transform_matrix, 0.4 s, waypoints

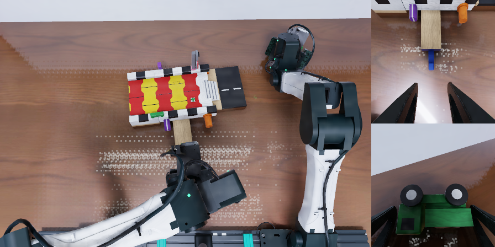R 633 -319 26, 79 -43 -43, -48 -88 1, 91. L 172 39 135, 51 5 -86, 12 -99 1, 39. Camera 54 30 794, 35 2 -93, 0 -100 -2
right matrix: 0.383 -0.479 0.790 0.633 -0.202 -0.878 -0.434 -0.319 0.901 0.007 -0.433 0.026; gripper: 0.091
left matrix: 0.852 0.122 0.509 0.172 0.110 -0.993 0.054 0.039 0.512 0.009 -0.859 0.135; gripper: 0.039

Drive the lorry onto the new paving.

right matrix: 0.380 -0.483 0.789 0.633 -0.202 -0.876 -0.439 -0.320 0.903 0.008 -0.430 0.026; gripper: 0.080
left matrix: 0.852 0.122 0.510 0.172 0.109 -0.992 0.054 0.039 0.513 0.009 -0.859 0.135; gripper: 0.040
